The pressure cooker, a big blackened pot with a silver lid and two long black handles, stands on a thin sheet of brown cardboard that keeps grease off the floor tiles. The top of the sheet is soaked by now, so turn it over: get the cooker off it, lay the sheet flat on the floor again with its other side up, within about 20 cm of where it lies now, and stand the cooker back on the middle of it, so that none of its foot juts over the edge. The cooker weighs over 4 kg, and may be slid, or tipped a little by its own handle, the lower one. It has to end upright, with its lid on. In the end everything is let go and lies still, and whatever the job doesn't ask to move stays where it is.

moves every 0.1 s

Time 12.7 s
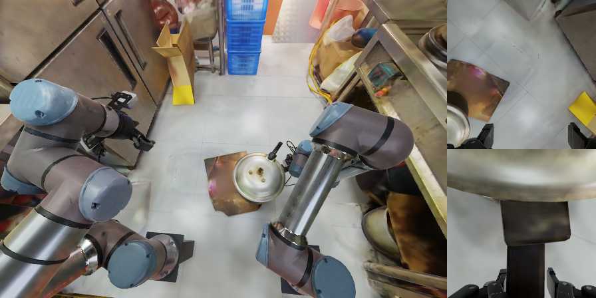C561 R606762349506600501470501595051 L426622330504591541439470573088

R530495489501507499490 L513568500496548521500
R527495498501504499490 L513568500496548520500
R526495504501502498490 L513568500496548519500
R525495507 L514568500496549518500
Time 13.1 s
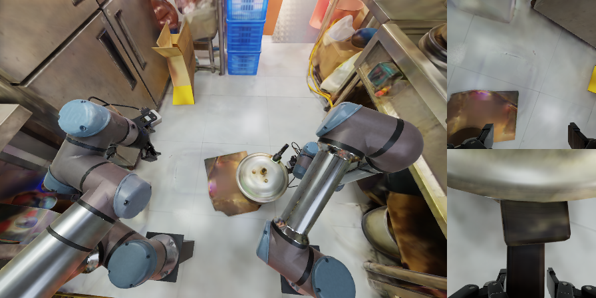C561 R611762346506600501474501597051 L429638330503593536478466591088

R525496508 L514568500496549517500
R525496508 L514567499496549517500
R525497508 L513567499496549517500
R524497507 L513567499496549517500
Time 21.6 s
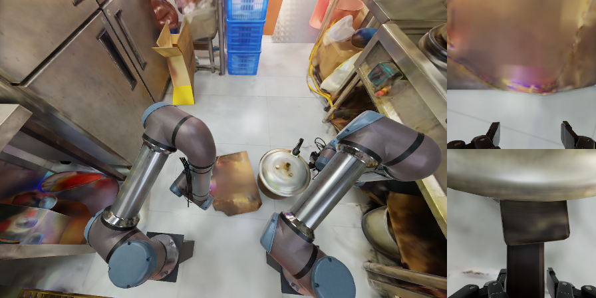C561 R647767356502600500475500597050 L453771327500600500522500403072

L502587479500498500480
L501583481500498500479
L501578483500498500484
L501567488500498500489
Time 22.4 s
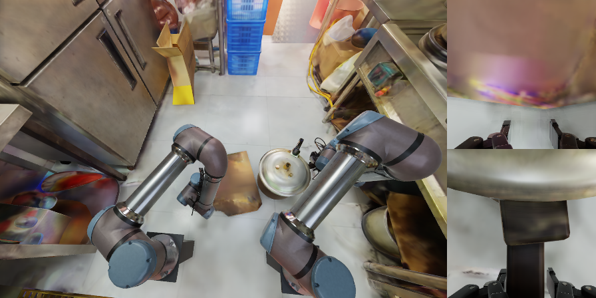C561 R647767356502600500475500597050 L454802321500600500525500403049

L504520500
L507514501
L509509501
L511506501
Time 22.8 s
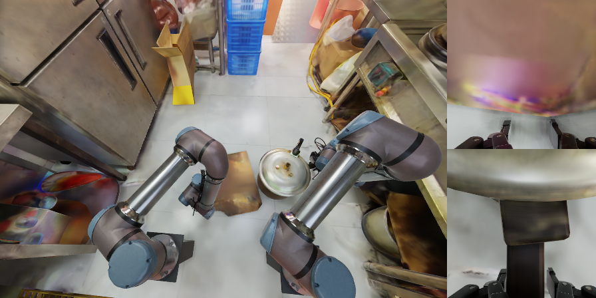C561 R647767356502600501475500597050 L456806322500600501525500403049

L513504502
L513503502
L513502502
L513501503
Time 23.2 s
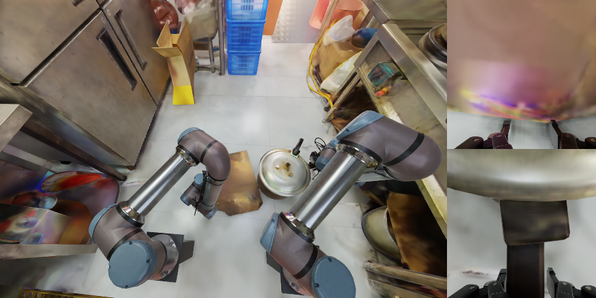C561 R647767356502600501475500597050 L459807322500600500525500403049

L512500503
L510499503
L508499502
L506500501
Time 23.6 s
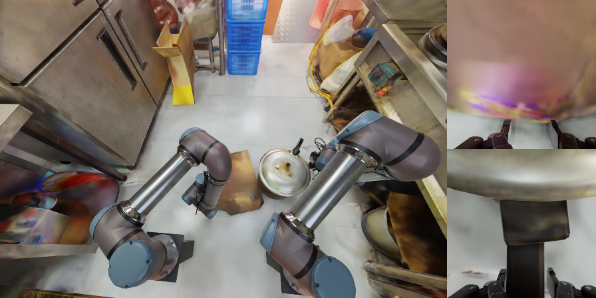C561 R647767356502600501475500597050 L461806323500600500525500403049

L504500501
L503500501
L502500501
L502500501
L502500501
L502500501
L502500501
L502500501
L502500501
L502500501
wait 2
L500501500
L498501500
L498502500
L498502500
L499502500
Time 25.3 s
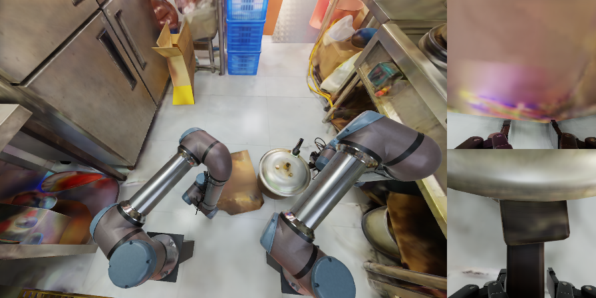C561 R647767356502600501475500597050 L461807323500600500525500403049

L500502500
hold
L501501500
L502501500
L503500500
L504500501
L500500500
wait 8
L499500500
L498499500
L498500500
hold
L499501500
L500501499
L501501499
L501500500
L502500500
L503500500
L504499500
L505499501
L504499501
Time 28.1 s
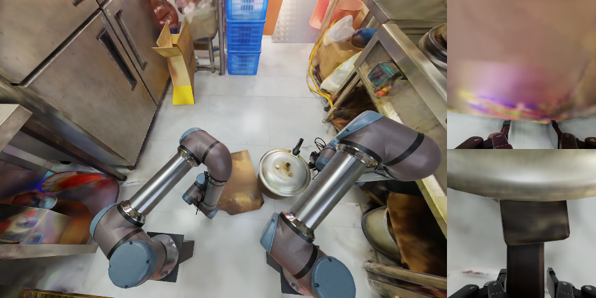C561 R647767356502600501475500597050 L461807323500600500525500403049

L504499501
L504499501
L504499501
L504499502
L503499502
L503499502
L503499502
L503499502
L503499502
L503499502
L503499502
L503499502
L501500501
L498500500
L498501500
L499501500
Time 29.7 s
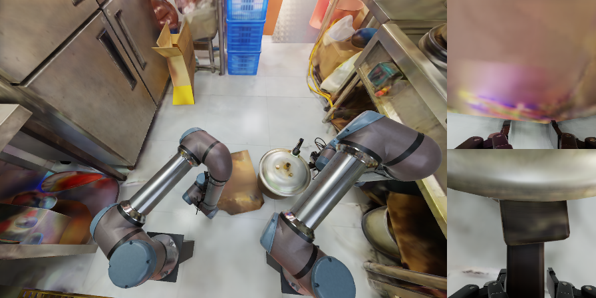C561 R647767356502600501475500597050 L461807323500600500525500403049

L499502499
hold
L500501499
L501501499
L502501500
L503500500
L504500500
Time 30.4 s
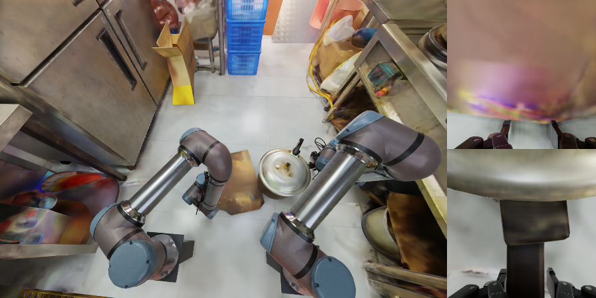C561 R647767356502600501475500597050 L461807323500600501525501403049

L505500500
L505500500
L505500500
L504500500
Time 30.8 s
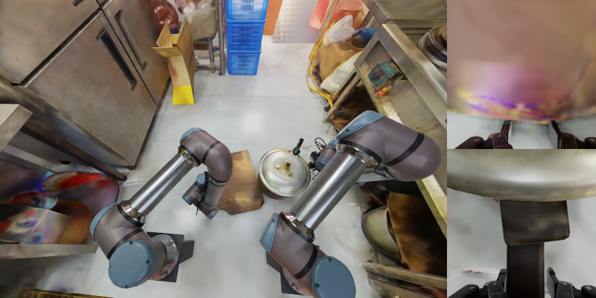C561 R647767356502600501475500597050 L461807323500600500525501403048

L504500500
L504500501
L504500501
L504500501
L504500501
L504500500
L504500500
L504500500
L504500501
L504500501
L501500500
L498501500
L498501500
L499502500
L499502500
L500502500
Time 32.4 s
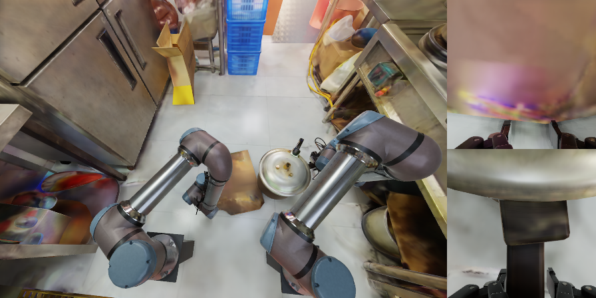C561 R647767356502600501475500597050 L461807323500600501525500403048

L501502500
L502502500
L502501501
L503501501
L500500500
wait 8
L499500500
L498500500
L498501500
L498501500
L499502500
L500502499
L501501499
L501501499
L502501500
L503500500
L504500500
L505500500
L505500500
L505500500
L505500500
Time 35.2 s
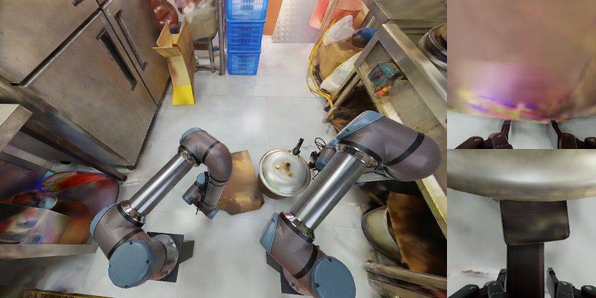C561 R647767356502600501475500597050 L461807323500600500525501403048

L505500500
L505500500
L504500500
L504500500
L505500500
L505500500
L504500500
L504500501
L504500501
L504500501
L505498501500500497500
L505496502501500495500
L506493501500500491500
L506490502500500488500
L506488501499500485500
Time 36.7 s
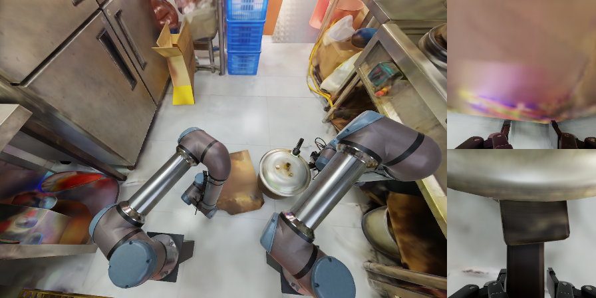C561 R648767356502600501475500597050 L462806323505600500525499403048

L506486501498499482500
R498501499 L507485501496500480500
R498501499 L507484501494500479500
R498501499 L507483501492501479500
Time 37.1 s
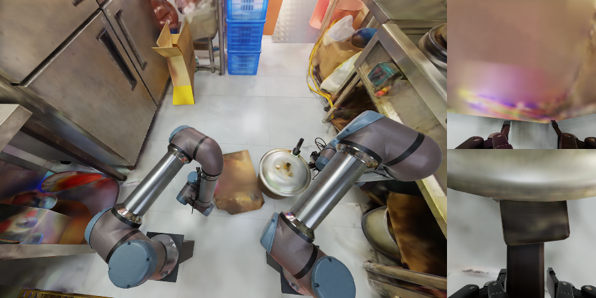C561 R648767356502600501475500597050 L462803323519598497525492403048

R498501499 L507483501491501479500
R498501499 L508483501490502479500
R498501499 L508483502489503479500
R498501499 L508484501488504479500
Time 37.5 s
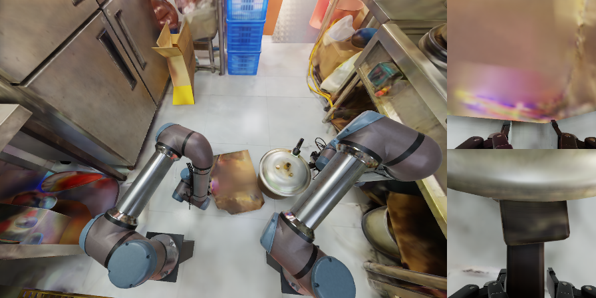C561 R648767356502600501475500597050 L463799322535593488521480404048

R498501499 L508484501487505480500
R498501499 L508484501487506480500
R498501499 L508485501486506481500
R498501499 L508485501486507481500
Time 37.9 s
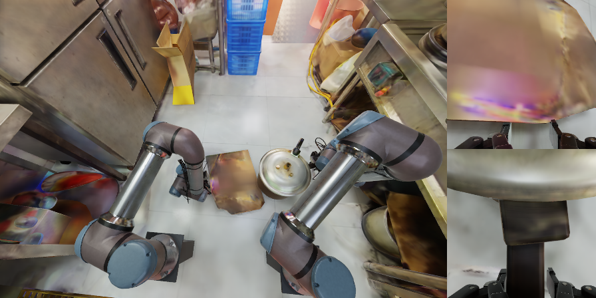C561 R648767356502600501475500597050 L465796322549584476512467406049

R497501499 L508485501486508481500
R497501499 L507485501486509481500
R497501499 L506485500485510482500
R497501499 L505484500485511482500
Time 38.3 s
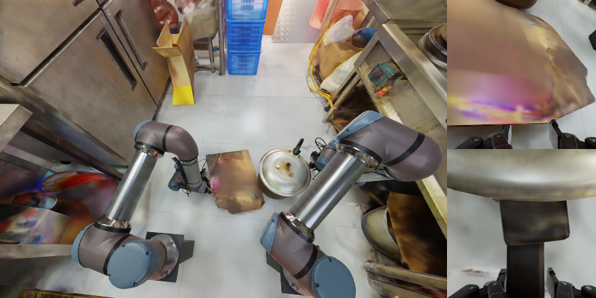C561 R648767356503600501475500597050 L466793322558572463499455411049

R497501499 L504484499485511482500
R497501499 L507473497479499493508
R498501499 L512462496474487505508
R498501500 L518453497468477516514
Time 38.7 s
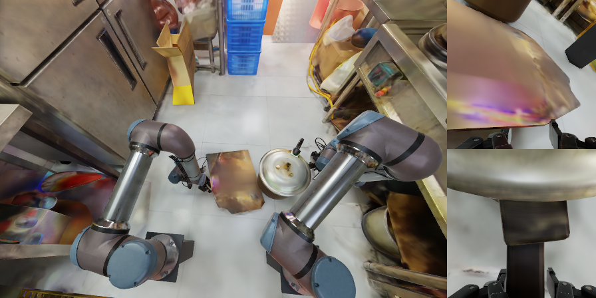C561 R648767356503600501475500597050 L468787322563560451494441419050

R498501500 L522447498465470524514
R498501500 L527447501465462527511
R498501500 L530448505468457528506
R498501500 L532451510471451527500
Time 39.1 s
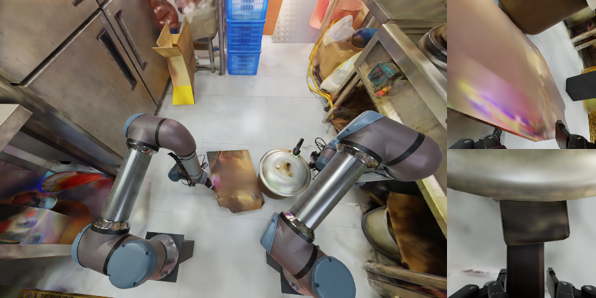C561 R648767356502600501475500597050 L474775322565560453529424442063

R498501500 L534452514473447526500
R498501500 L534454517473444523500
R498501500 L535454520473441522500
R498501500 L534454521477442517494
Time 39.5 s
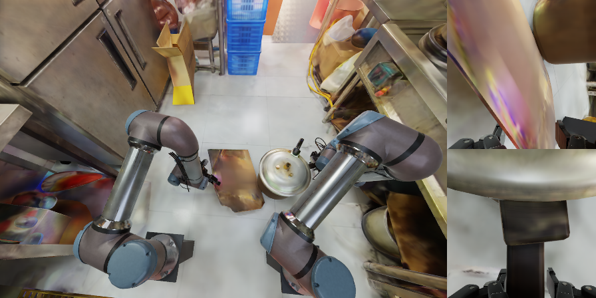C561 R648767356502600501475500597050 L481765326569565467560424474063

R498501500 L532454522480444514494
R498501500 L530454520490450509488
R498501500 L529454518498457505488
R498501500 L527456515505466502485
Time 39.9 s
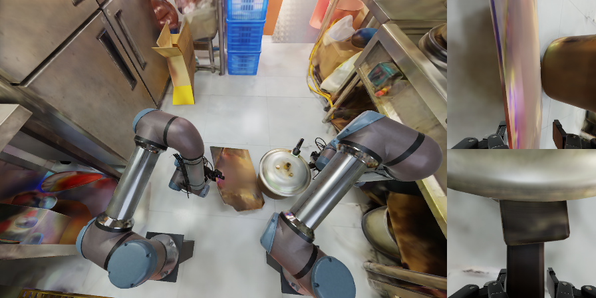C561 R648767356502600501475500597050 L488756331571570488570429507055

R498501500 L524460513510473500489
R498501499 L520467510511480500460
R498501499 L516474508511485500460
R498501499 L512481505509489500460
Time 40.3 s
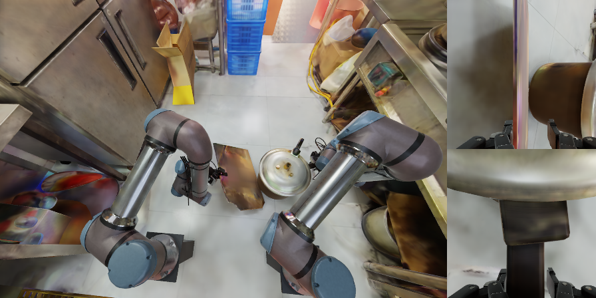C561 R648767356502600501475500597050 L494748334571570508569429514041

R498501499 L509486503507492500460
R498501499 L506492501504495500463
R497501499 L503496500502497500477
R497501499 L501499499501498500490
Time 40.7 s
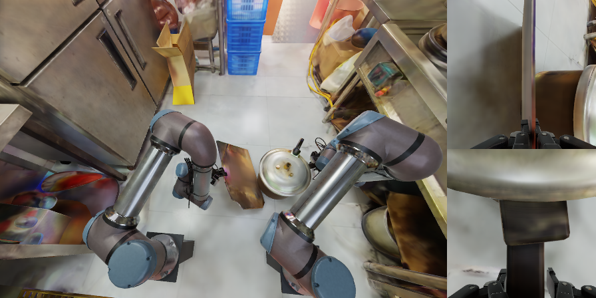C561 R648767356502600501475500597050 L496745335571569515568428514007

R497501499 L500501499500499501493
R498501499 L499501498500499501495
R498501500 L499502498499500501495
R498501500 L499501498499500501495
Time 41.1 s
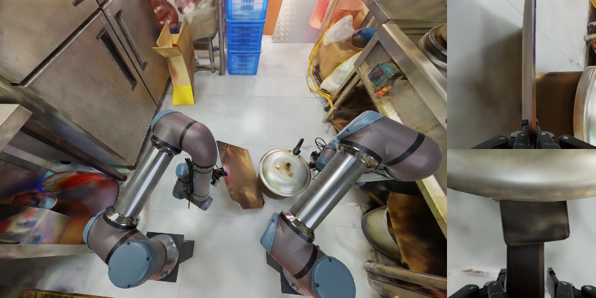C561 R648767356502600501475500597050 L495745335570569516568428514006

R498501499
R498501500
R498501500
R498501500
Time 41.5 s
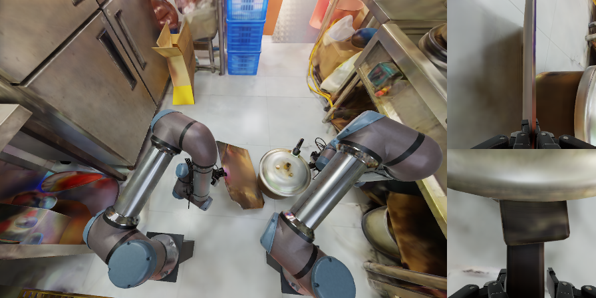C561 R648767356502600501475500597050 L495745334570570515568429515006

R498501500
R498501500
R498501500
R498501500
R498501500 L499498500
R498501500 L498495499
R498501500 L493488499
R498501500 L489481498500500502495
L482470498498498507495
L477462496497497512495
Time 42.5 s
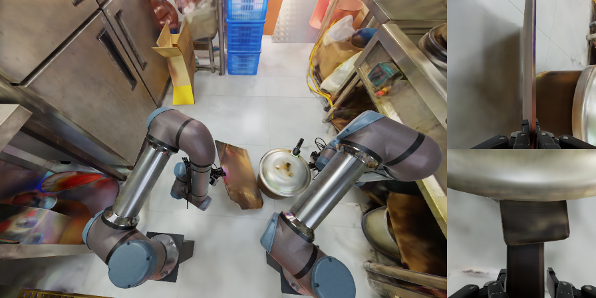C561 R647767356502600501475500597050 L493741334568572515570430516006

L470452495495496520495
L465445493493495526495
L460440492491493532495
L457436491489491537495
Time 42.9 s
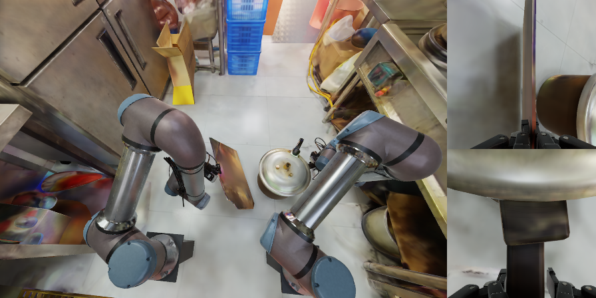C561 R647767356502600501475500597050 L486729333552584513581446523006

L457439493487484537495
L458443495487477536495
L463452500486466530495
L468460505487456525495
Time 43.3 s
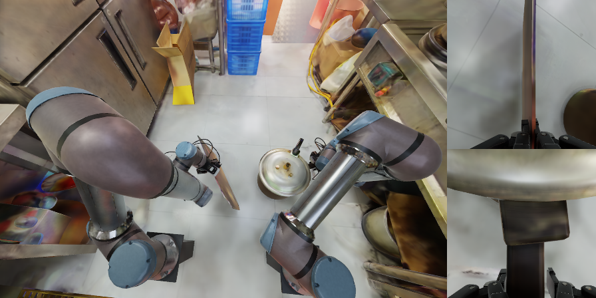C561 R647767356502600501475500597050 L476716332523597508587476543006

L476471512488443518495
L481480518490433513495
L486488522491425509495
L489493525492421506495
